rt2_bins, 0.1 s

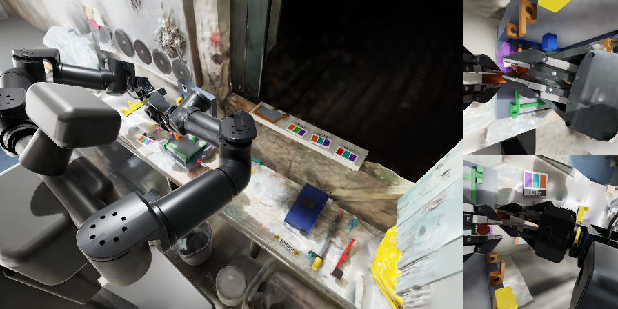R 435 210 102, 26 64 -72, 94 -1 33, 16. L 422 245 66, -1 -62 -78, -100 1 0, 16. Camera 12 -461 824, 48 41 -77, 65 -76 0

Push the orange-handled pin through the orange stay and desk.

0 128 128 128 128 128 128 255 128 127 128 128 128 128 255
